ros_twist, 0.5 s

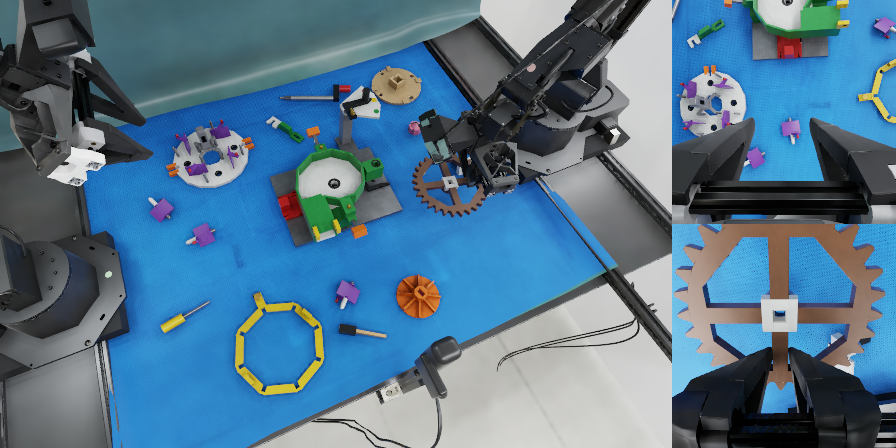R -70 -250 81, 0 0 -100, 98 -22 0, 12. L 25 226 299, 6 -57 -82, -99 4 -10, 42. Camera -331 135 646, 42 -20 -89, -39 -92 2

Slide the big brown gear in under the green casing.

right_twist: {linear: {x: 0.074, y: 0.027, z: 0.003}, angular: {x: 0.01, y: 0.00, z: -0.68}}
right_gripper: {position: 0.000}
left_twist: {linear: {x: 0.000, y: 0.000, z: 0.000}, angular: {x: 0.00, y: 0.00, z: 0.00}}
left_gripper: {position: 0.042}
